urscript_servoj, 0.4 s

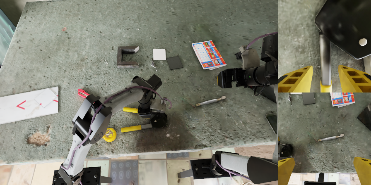R joints -12 77 97 -83 -7 -11, 275 -349 314, 47 2 -89, 2 -100 -1, 94. L joints -47 129 100 -56 8 53, 291 -32 29, -4 -15 -99, -98 18 2, 42. Camera -40 18 847, 48 -1 -88, -7 -100 -2
servoj([-0.2107, 1.3410, 1.6966, -1.4528, -0.1177, -0.1928]) # right
rq_move(0) # right
servoj([-0.8194, 2.2539, 1.7460, -0.9817, 0.1364, 0.9323]) # left
rq_move(141) # left

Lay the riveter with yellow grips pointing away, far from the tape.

servoj([-0.8193, 2.2644, 1.7104, -0.9305, 0.1396, 0.9233]) # left
rq_move(143) # left
